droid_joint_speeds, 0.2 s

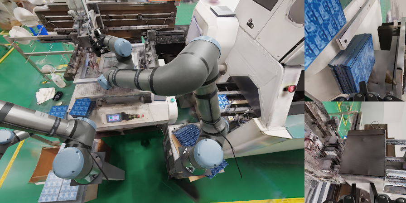R joints -38 -122 -87 13 79 -88, 665 253 583, 73 64 -25, 19 17 97, 24. L joints -3 -128 -118 -71 41 55, 351 648 159, 74 -51 -44, 37 -25 90, 0. Camera -92 -32 998, 55 -6 -83, -7 -100 2

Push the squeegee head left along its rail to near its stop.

[0.04, -0.05, 0.08, -0.04, -0.04, 0.01, 0.72, 0.00, 0.00, 0.00, 0.00, 0.00, 0.00, 1.00]
